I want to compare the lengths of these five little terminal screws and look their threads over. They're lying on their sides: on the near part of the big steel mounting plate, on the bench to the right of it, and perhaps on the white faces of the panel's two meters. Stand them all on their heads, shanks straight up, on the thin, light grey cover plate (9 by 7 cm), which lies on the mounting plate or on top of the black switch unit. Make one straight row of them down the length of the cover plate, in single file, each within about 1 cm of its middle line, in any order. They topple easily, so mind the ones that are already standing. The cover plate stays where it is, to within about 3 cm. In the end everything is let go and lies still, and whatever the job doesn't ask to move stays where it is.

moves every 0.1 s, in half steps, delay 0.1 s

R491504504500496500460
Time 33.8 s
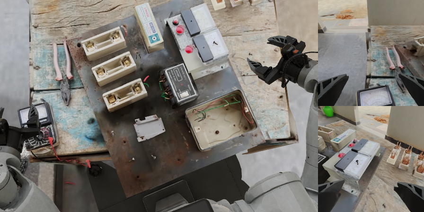C580 R571758341442557558570499571079e596745232 L400760301492557582600501509079e455756196

R484508508498494500460
R463516518497486497460
R447524527495480495474
R426532534493472494487e529478568
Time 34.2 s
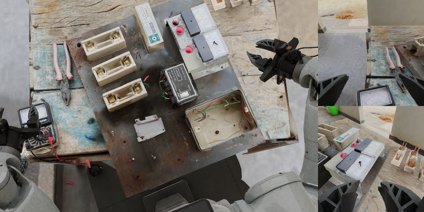C580 R564761344438560551563499577024e598744238 L400760301492557582600501509079e455756196

R414536542494468492500e527474586
R428542537494474492500
R442540530497484495500
R464532520499494498500
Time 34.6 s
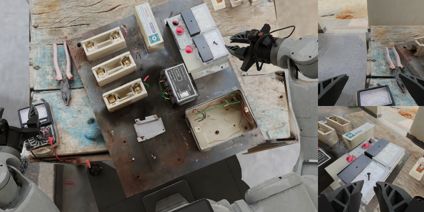C580 R549769351433564537549500587021e600742250 L400760301492557582600501509079e455756196

R479522511
R492512506
R498506501
hold
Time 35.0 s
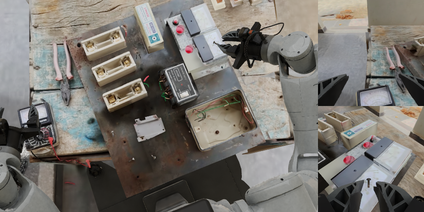C580 R546772353433565536548500588021e599742253 L400760301492557582600501509079e455756196

hold
R498504501500498500500
R493506503
R494506501500496500500
R494506501
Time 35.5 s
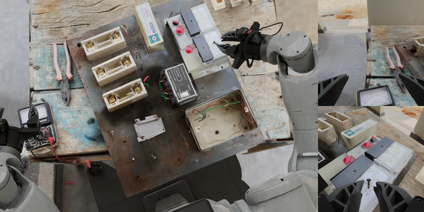C580 R545773353432564535546500589021e598742253 L400760301492557582600501509079e455756196

R494508501500496500500
R495506503
R498508501
R498508501
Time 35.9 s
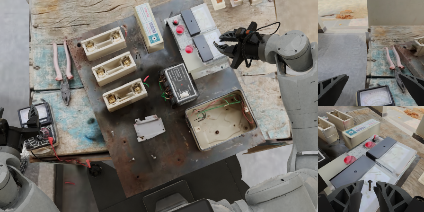C580 R544774353431564534545500589021e598742254 L400760301492557582600501509079e455756196

R498510501
R498508501
R498506501
R498506501
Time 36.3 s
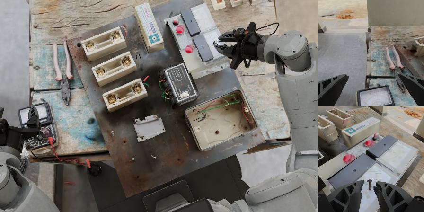C580 R544776353432564534545500589021e597742254 L400760301492557582600501509079e455756196

R498506501
R498506501
R498506501
R500506500
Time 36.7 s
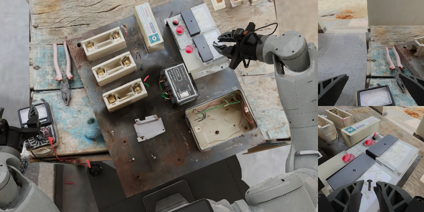C580 R544777354432564534545500589021e597743254 L400760301492557582600501509079e455756196

R500504500
R500506500
R498508501
R498508501
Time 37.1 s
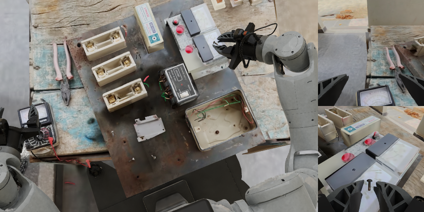C580 R543777354431564534545500589021e597743254 L400760301492557582600501509079e455756196

R498508500
R500500500
hold
hold
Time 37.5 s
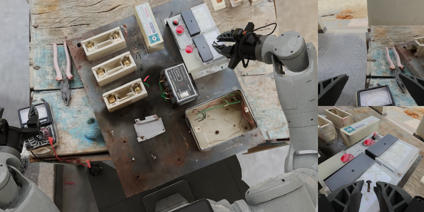C580 R543777354431564535545500589021e596743254 L400760301492557582600501509079e455756196

hold
R500502500500500500494
R500502500502500500494
R500502500500500500490
R500500500500500500491
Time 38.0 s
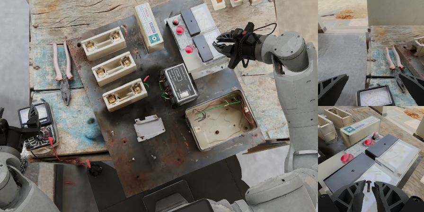C580 R543777354431564535545500589011e596743254 L400760301492557582600501509079e455756196

R500500500500500500494
R500502500500500500495
hold
hold
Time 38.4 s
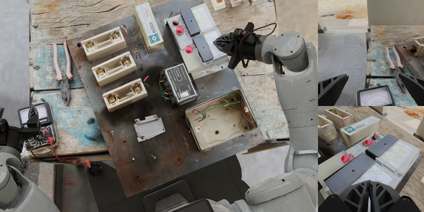C580 R543777354431564535545500590002e597743255 L400760301492557582600501509079e455756196

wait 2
R500490500500500500504
R500480500
R500460500
R500446502
R499450504
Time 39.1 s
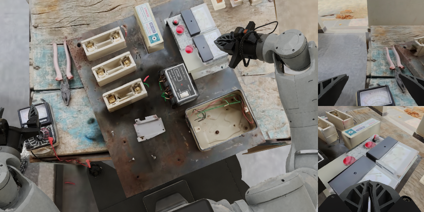C580 R543772354432565534545501589002e598742255 L400760301492557582600501509079e455756196

R500460502
R498476501
R498488501
R498494500
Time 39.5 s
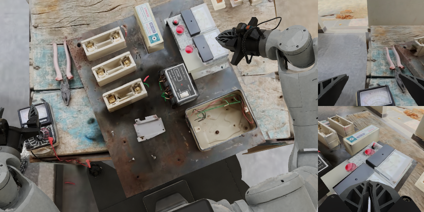C580 R543768354432564534545500589002e599741256 L400760301492557582600501509079e455756196

R498494500
R498494500
R498494500
R498496500
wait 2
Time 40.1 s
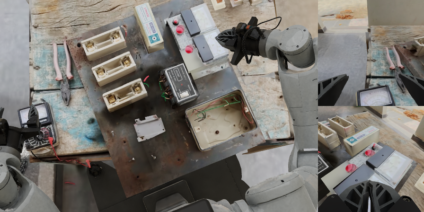C580 R543767354431564535545500589002e599741255 L400760301492557582600501509079e455756196

hold
R494496492507494497500
R489492485512490494500
R475490467523480489500
R463488454533470483500
R450490433544458477500
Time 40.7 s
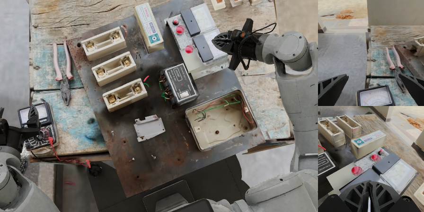C580 R538764348431563535530481593002e601741251 L400760301492557582600501509079e455756196

R439490420553450475500
R432498414556448472500
R431506416558446470500
R429516418557446468500
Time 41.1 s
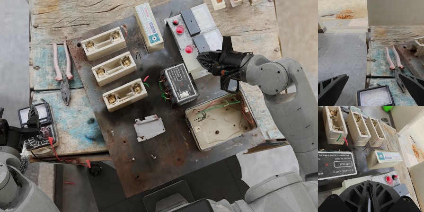C580 R525762333430561537488439579002e606738242 L400760301492557582600501509079e455756196

R430522422557448468500
R428528422557446468500
R428534423557446468500
R428536423557446466500
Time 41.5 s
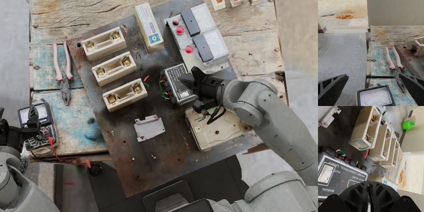C580 R511767320432562539448421532002e610734239 L400760301492557582600501509079e455756196

R429538426557446466500
R429538426557444466500
R433536427557444466500
R437536428557442466500
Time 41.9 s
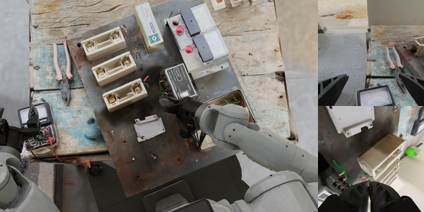C580 R498774307433562541426438473002e611733244 L400760301492557582600501509079e455756196

R441538429558440464500
R450542433556440464500
R454544434556440464500
R465548449546452472500
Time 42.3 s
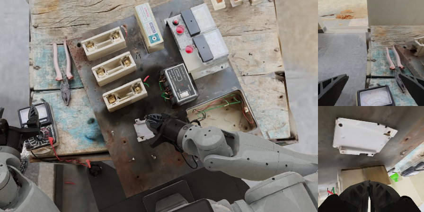C580 R487782293433563539439482423002e609734251 L400760301492557582600501509079e455756196

R471550458534462479500
R485544476517480488500
R494536490503494497500
R499520498
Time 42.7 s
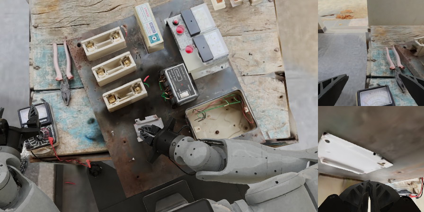C580 R483791288432563537452499412002e606736255 L400760301492557582600501509079e455756196

R500508500
hold
hold
R500506500
R500510500
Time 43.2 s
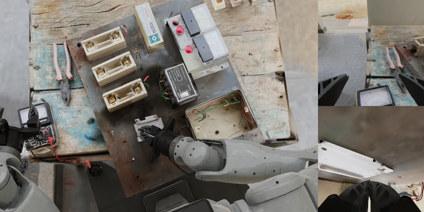C580 R483791288432563537452499412002e605736256 L400760301492557582600501509079e455756196

R500512500
R498508500
R498506500
R500506500
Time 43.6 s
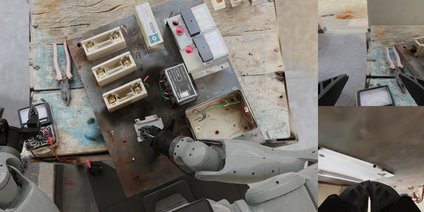C580 R483793288432563537452500412002e605736255 L400760301492557582600501509079e455756196

R500506498
R500506498
R500506500
R500506500
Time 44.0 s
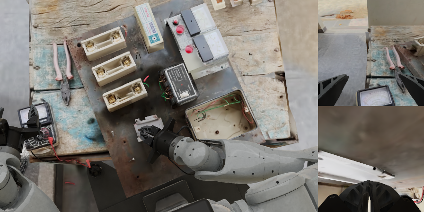C580 R483794288432563537452499412002e605736255 L400760301492557582600501509079e455756196

R500506498
R500508498
R500510498
R500500500
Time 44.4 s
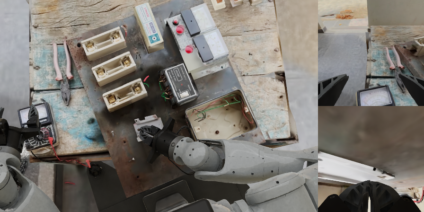C580 R483794288431563537452499412002e605737255 L400760301492557582600501509079e455756196

R500500500500500500500
hold
hold
R502504499500500500514
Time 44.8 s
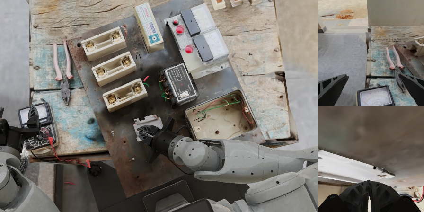C580 R483793288431562537452499412002e604737255 L400760301492557582600501509079e455756196

R502504499500500500509
hold
hold
hold
